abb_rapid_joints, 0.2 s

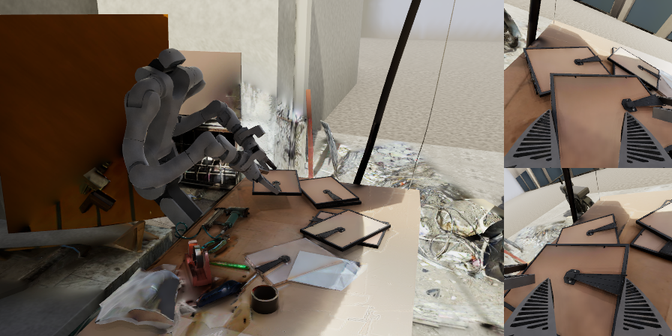R joints -70 -29 -19 -135 73 -68 -25, 428 68 128, 45 65 -62, 60 -73 -33, 120. L joints 114 2 -28 -160 -49 72 9, 367 243 121, 74 -17 -65, 3 -96 28, 119. Camera 972 -1663 854, -32 88 -34, 94 34 0
T_ROB_R: MoveAbsJ [-70.3,-29.2,-18.6,-134.9,72.5,-68.0,-25.0], vmax, fine, tool0;
T_ROB_R: g_MoveTo 120.0;
T_ROB_L: MoveAbsJ [113.7,2.4,-27.8,-160.3,-49.0,71.6,8.7], vmax, fine, tool0;
T_ROB_L: g_MoveTo 119.0;

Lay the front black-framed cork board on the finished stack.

T_ROB_R: MoveAbsJ [-68.2,-31.4,-18.6,-132.2,75.5,-65.8,-24.2], vmax, fine, tool0;
T_ROB_R: g_MoveTo 119.7;
T_ROB_L: MoveAbsJ [106.5,5.1,-24.6,-156.9,-54.5,74.5,14.8], vmax, fine, tool0;
T_ROB_L: g_MoveTo 117.1;
